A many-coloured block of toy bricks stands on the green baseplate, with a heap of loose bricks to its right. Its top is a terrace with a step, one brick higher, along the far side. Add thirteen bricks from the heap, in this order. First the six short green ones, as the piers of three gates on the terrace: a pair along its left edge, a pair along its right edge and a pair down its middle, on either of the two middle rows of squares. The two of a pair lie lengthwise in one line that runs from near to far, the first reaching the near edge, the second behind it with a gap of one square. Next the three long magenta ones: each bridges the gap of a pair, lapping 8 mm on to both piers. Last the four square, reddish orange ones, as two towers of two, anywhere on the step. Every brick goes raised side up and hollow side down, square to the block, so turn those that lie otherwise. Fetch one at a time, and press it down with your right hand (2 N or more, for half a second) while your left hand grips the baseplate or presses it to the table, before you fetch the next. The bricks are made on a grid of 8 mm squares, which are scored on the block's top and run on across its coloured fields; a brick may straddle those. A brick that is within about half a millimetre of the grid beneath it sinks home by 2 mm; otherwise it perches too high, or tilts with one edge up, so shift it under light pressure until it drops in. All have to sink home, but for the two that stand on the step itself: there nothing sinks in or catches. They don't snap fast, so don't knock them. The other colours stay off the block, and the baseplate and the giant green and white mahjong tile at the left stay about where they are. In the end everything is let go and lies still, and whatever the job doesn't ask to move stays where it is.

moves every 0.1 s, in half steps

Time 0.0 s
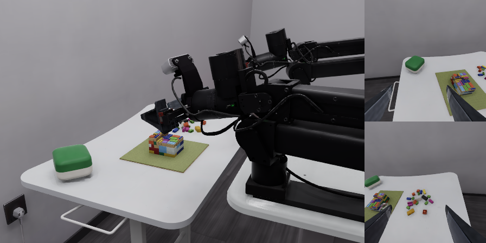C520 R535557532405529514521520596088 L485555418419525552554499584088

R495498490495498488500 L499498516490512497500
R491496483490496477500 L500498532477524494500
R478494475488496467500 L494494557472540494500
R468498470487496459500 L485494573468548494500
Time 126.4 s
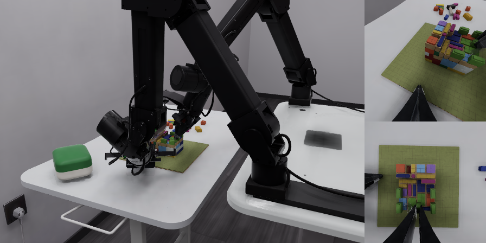C520 R495591468461590517539499592006 L473601453499557582600498502000

L498496502
hold
hold
hold
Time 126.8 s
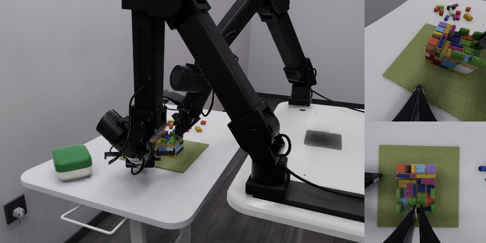C520 R495591468461590517539499592006 L473601453499557582600499502000

hold
R500500500500500500514
R500498500498500500514
R500492502500500500509
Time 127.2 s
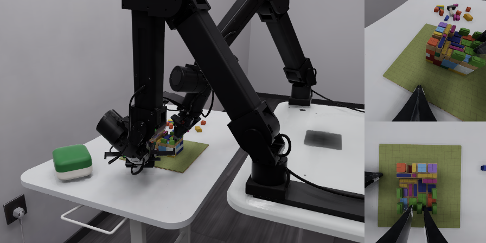C520 R495591468461591516539500592019 L473601453499557582600499502000

R500486504
R500478504
R500470504
R496464506500492502500
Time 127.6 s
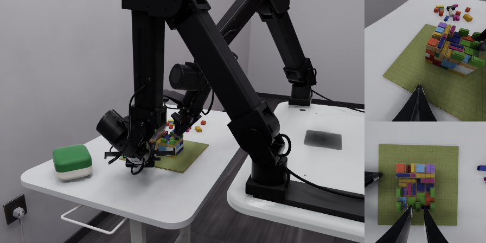C520 R495589468462591516538499592019 L473600453499557582600499502000

R497466512500486502500
R496474534500464498500
R494482553500446494500
R485488573501422492500
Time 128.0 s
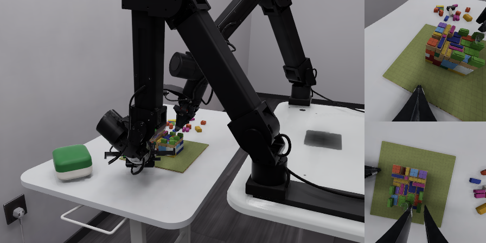C520 R495586476464593506516500599019 L473600453499557582600499502000

R486496579503404490500
R488506583505394490500
R490510585507392489500
R492514585511390489500
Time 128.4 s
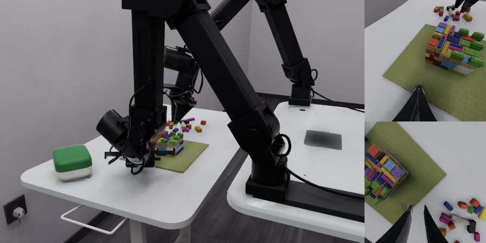C520 R492588494474596488457500590019 L473600453499557582600499502000

R496520584513388489500
R502524584515388489500
R502524584515390489500
R502522580517396491500
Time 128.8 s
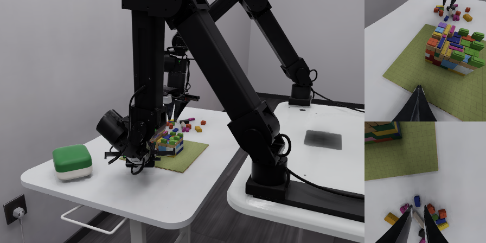C520 R490593512491598485411499545019 L473600453499557582600499502000

R503520576516402493500
R506512556514424495500
R505508542510444497500
R505502518506468498500
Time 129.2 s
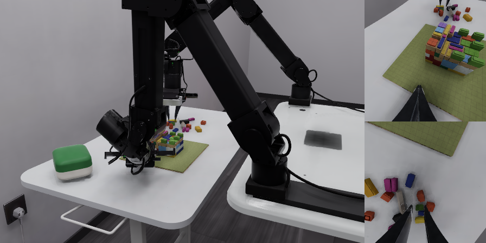C520 R489596521498599489400499504019 L473600453499557582600499502000

R506498506502486498500
R506496502
R504496500
R504496500
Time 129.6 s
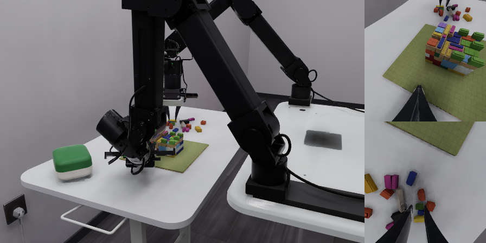C520 R489597522499599489400499501019 L473600453499557582600499502000

R504496500
R502496500
hold
hold
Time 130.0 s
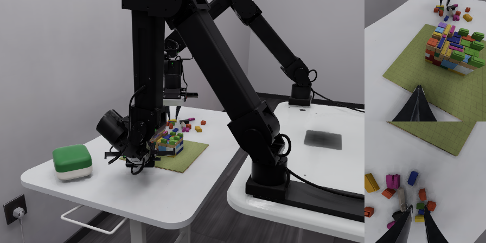C520 R490596522500599489400500500019 L473600453499557582600499502000

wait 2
R500502500514502501500
R498504500528504500500
R498506496532506500500
R496506500530506500500
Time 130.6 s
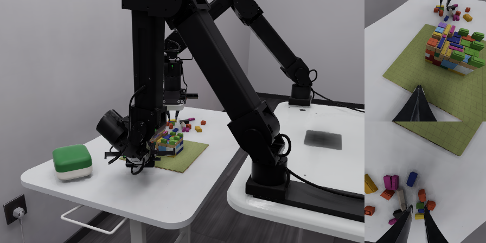C520 R489596521499600504400499501019 L473600453499557582600499502000

R498508506518506501500
R502508506508504499500
R502514504
R500518504
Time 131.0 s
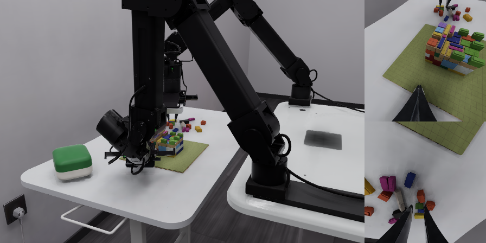C520 R489598521499600509400499501019 L473600453499557582600499502000

R500522504
R502522504
R503516508
R505514510
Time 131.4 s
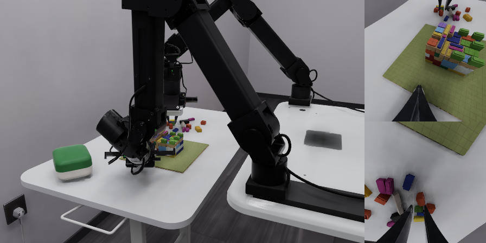C520 R489599521499600509400499501019 L473600453499557582600499502000

R505514514
R505514516
R507514514
R509512509
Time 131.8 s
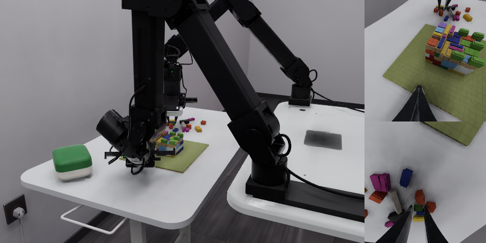C520 R489600524499600509400499503019 L473600453499557582600499502000

R504506506
R502506502
R502506502
R502506502
R502504502
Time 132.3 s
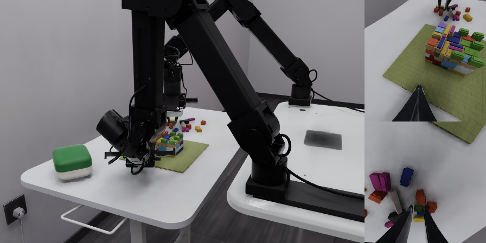C520 R489601524499600509400499503019 L473600453499557582600499502000

hold
hold
hold
R500502500500500500490
R500500500500500500490
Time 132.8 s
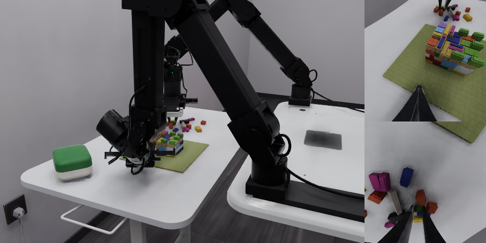C520 R490601524500600510400499503015 L473600453499557582600499502000

R500500500500500500494
hold
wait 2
R500492500500500500506
R500486500
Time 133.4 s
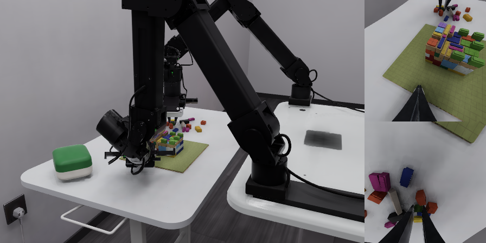C520 R490601524500600510400500503014 L473600453499557582600499502000

R504474498
R504464496496500502500
R514458477482500503500
R529460460468500502500
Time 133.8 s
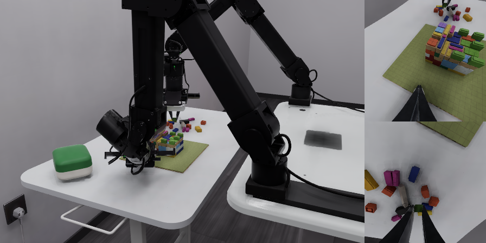C520 R492596522499600504400499503014 L473600453499557582600499502000

R553472432446498502500
R568478415432498503500
R570496407424498505500
R563506403422498507500
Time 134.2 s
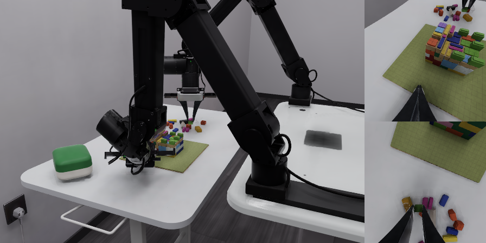C520 R507595508500593464400501503014 L473600453499557582600499502000

R548516418434498507500
R534518435448498508500
R511516461468500506500
R502514478482500505500
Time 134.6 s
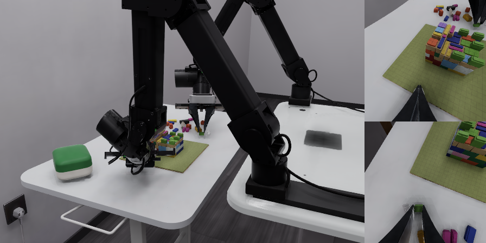C520 R514599499499581441400500502014 L473600453499557582600499502000

R497508488490500503500
R497506490492500503500
R497504492494500500500
R498504494
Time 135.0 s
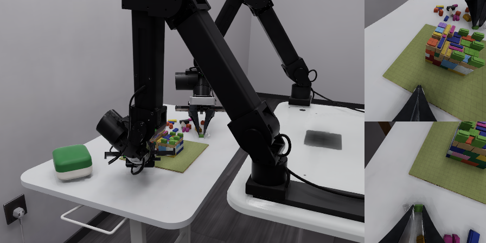C520 R513600498498579438400500503014 L473600453499557582600499502000

R500504496
R500504498
hold
hold
hold
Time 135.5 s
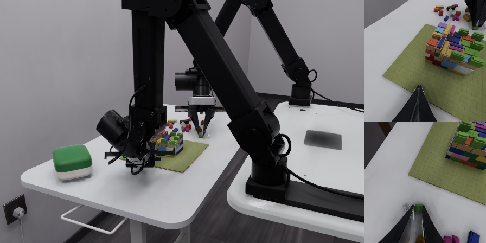C520 R513600498498578438400500503014 L473600453499557582600499502000

hold
hold
hold
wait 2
R500502502502500500514
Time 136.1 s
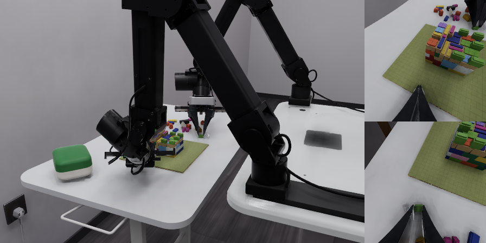C520 R513601498498578438400499503016 L473600453499557582600499502000

R502502500500500500511
R502498498498500500506
R500492496
R500492496
R502492496
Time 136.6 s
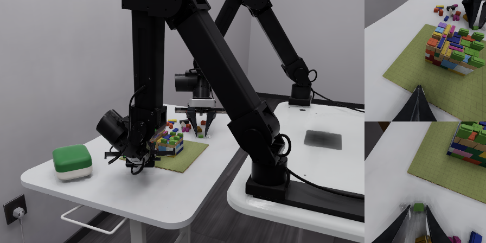C520 R513602498498579439400499503025 L473600453499557582600499502000

R500488498
R498484500
R498482500
R496480500
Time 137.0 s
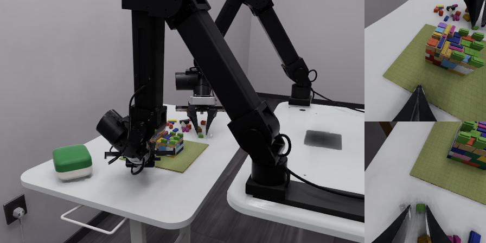C520 R514600498498579438400500502025 L473600453499557582600499502000

R496480500508500501500
R496480500518500501500
R498488498538502499500
R498494498554504498500
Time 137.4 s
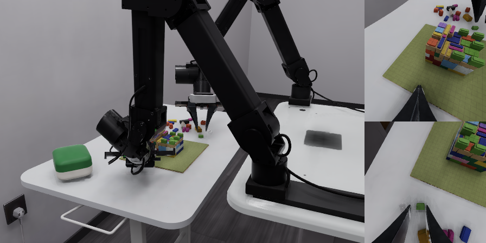C520 R514597497498587451400499501025 L473600453499557582600499502000

R498496498562504498500
R496498502564506497500
R496498506550506498500
R497498508538506499500
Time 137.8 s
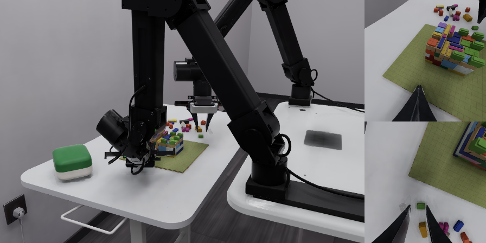C520 R514596495499598482400499501025 L473600453499557582600499502000

R497500510522506500500
R497502508510504501500
R496502506
R496502506
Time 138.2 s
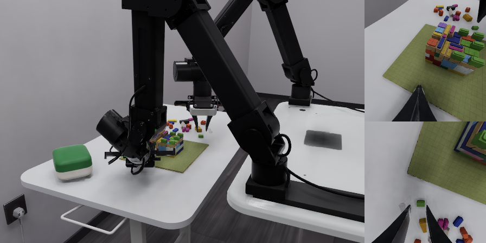C520 R514596496499599488400500502025 L473600453499557582600499502000

R496502506
R496502504
R496500504
hold
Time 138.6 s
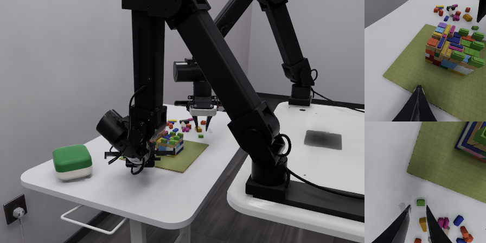C520 R514596496499599489400499502025 L473600453499557582600499502000

hold
hold
R498506500520500499500
R498510502540500499500
R502514502556502498500
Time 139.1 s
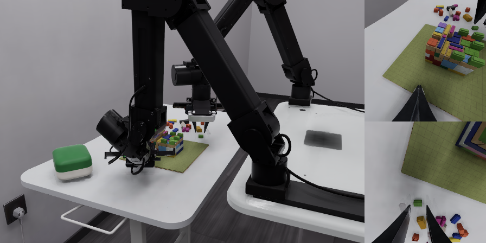C520 R512598496499600505400499502025 L473600453499557582600499502000

R504516506566504495500
R503512510558504498500
R507506512548502499500
R505504514528502498500
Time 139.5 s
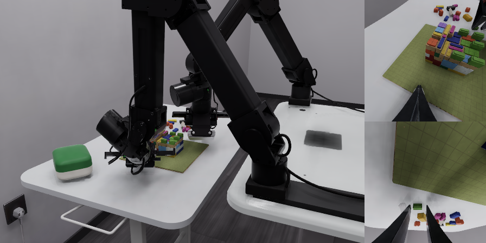C520 R512601496500593537400499502025 L473600453499557582600499502000

R503506514512502499500
R503504510
R501504508
R500504506
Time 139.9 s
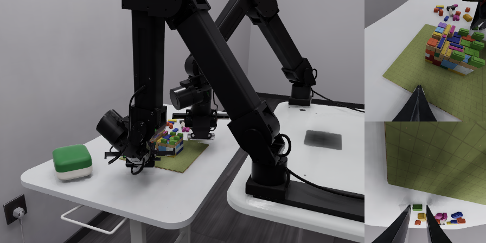C520 R512601497501592539400499503025 L473600453499557582600499502000

R500504504
R502502504
R502500504
R502500504
R502500504
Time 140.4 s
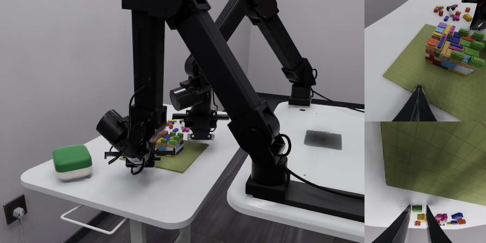C520 R512602498501592539400499503025 L473600453499557582600499502000

hold
hold
hold
R502500502502500500485
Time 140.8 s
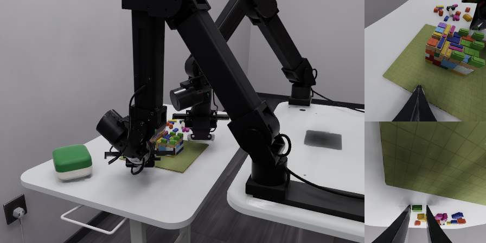C520 R513602498501592540400499503022 L473600453499557582600499502000

R502500502500500500485
R498500500500500500491
R496500498500500500495
R498500498500500500495
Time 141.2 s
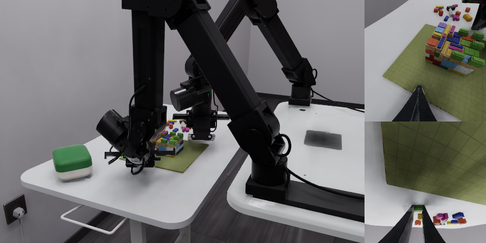C520 R513602498501592540400500503014 L473600453499557582600499502000

hold
R500494500500500500505
R500490500
R500484500498500500500
R500478500496502500500
R500478498482508501500
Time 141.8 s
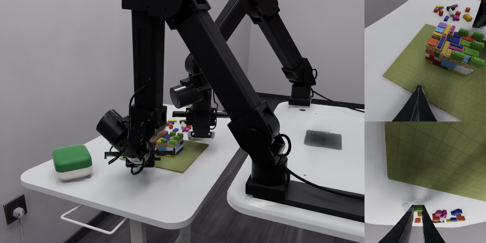C520 R513600498501592538400499504014 L473600453499557582600499502000

R502480496470514500500
R497482492450524506500
R495486488437530510500
R495488484427532517500
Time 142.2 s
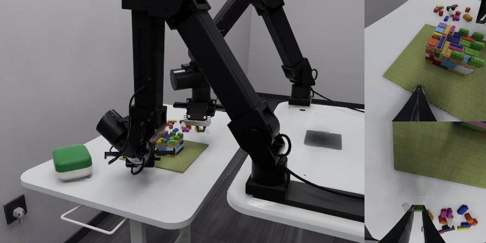C520 R513597499501600508402499521014 L473600453499557582600499502000

R491488483425534521500
R488486479424534527500
R484482477426536531500
R482480477426536537500
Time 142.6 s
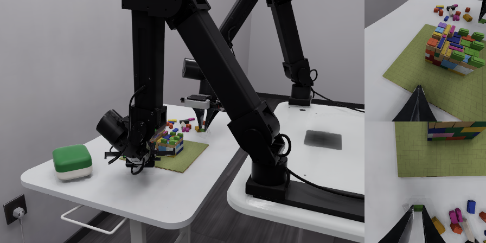C520 R515597498483593466411500545014 L473600453499557582600499502000

R480478479429536543500
R480476479433534547500
R475470482435534551500
R475472484445528548500
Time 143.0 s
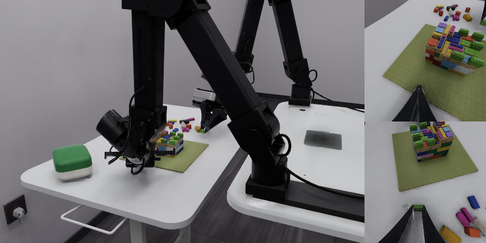C520 R515597496452566443424500565014 L473600453499557582600499502000

R477474486457522543500
R479480489472514530500
R481486493483506521500
R490498495491502513500
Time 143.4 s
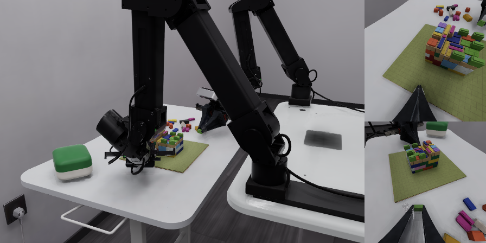C520 R512597495437549440430499572014 L473600453499557582600499502000

R496506494494500506500
R496508494496498504500
R496510496
R498510496
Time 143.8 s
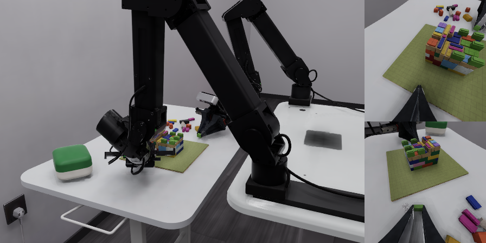C520 R512600495437549440431500572014 L473600453499557582600499502000

R500508494
R500504494496498504500
R500500496
hold
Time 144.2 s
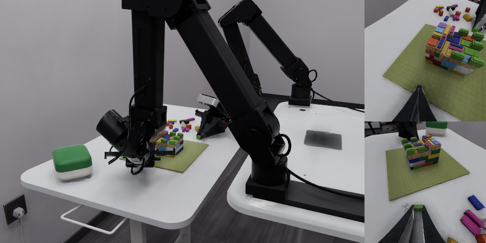C520 R511601494436547439431499572014 L473600453499557582600499502000

hold
hold
hold
R502500498500498500514
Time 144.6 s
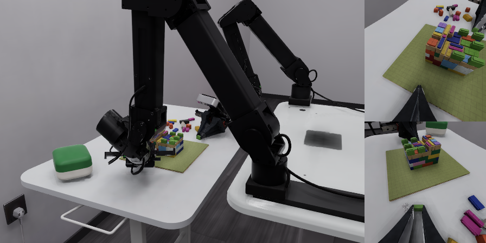C520 R511601494436547439431499572016 L473600453499557582600499502000

R502500498500498500508
hold
hold
hold
